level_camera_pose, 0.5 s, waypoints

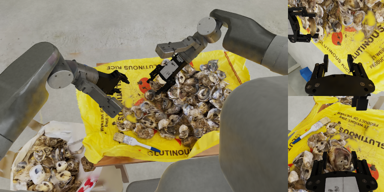R 40 629 425, -67 62 -40, -52 -1 85, 50. L -79 596 401, 52 79 33, -66 62 -42, 40. Camera 782, 0 86 52, 100 0 0
R510657356433562460448499585050 L480649350552579533434562458040

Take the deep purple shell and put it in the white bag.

R507657359429556458450500586007 L496646353562570535439571464042
